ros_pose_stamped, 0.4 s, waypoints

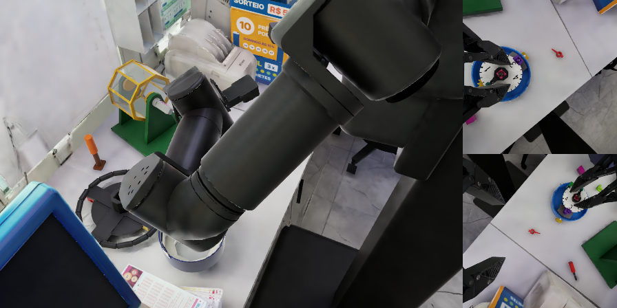R 160 -187 153, 15 11 -98, 63 -78 1, 96. L 250 18 76, -20 -27 -94, -81 59 0, 38. Camera -21 596 847, 27 -58 -77, -90 -43 0
right_pose: {position: {x: 0.1599, y: -0.1867, z: 0.1530}, orientation: {x: -0.938, y: -0.334, z: -0.092, w: 0.027}}
right_gripper: {position: 0.0962}
left_pose: {position: {x: 0.2499, y: 0.0184, z: 0.0760}, orientation: {x: 0.448, y: -0.878, z: 0.078, w: 0.153}}
left_gripper: {position: 0.0379}

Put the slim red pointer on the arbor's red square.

right_pose: {position: {x: 0.1264, y: -0.2131, z: 0.2083}, orientation: {x: -0.897, y: -0.437, z: -0.058, w: 0.024}}
right_gripper: {position: 0.0951}
left_pose: {position: {x: 0.2541, y: 0.0122, z: 0.1096}, orientation: {x: 0.443, y: -0.880, z: 0.081, w: 0.154}}
left_gripper: {position: 0.0319}
